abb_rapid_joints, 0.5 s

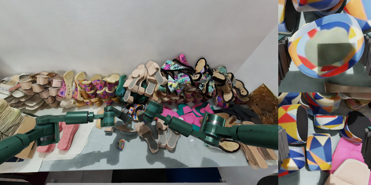R joints -61 99 44 -68 -22 85 42, 490 -89 103, 60 -15 -79, 24 -90 35, 64. L joints 42 83 -8 -71 -32 64 -55, 461 92 54, 31 -21 -93, -53 -85 2, 60. Torso joints 19. Base. Camera 60 -1 836, 64 0 -77, 0 -100 0
T_ROB_R: MoveAbsJ [-61.3,99.5,43.7,-68.3,-22.1,84.7,41.6], vmax, fine, tool0;
T_ROB_R: g_MoveTo 63.9;
T_ROB_L: MoveAbsJ [41.8,83.1,-8.0,-71.1,-32.1,63.5,-54.9], vmax, fine, tool0;
T_ROB_L: g_MoveTo 60.5;
Set_torso [19.0];
Set_base [0.0,0.0,0.0];

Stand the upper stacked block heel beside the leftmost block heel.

T_ROB_R: g_MoveTo 63.3;
T_ROB_L: MoveAbsJ [41.2,82.7,-8.4,-73.2,-32.3,65.3,-55.0], vmax, fine, tool0;
T_ROB_L: g_MoveTo 55.3;
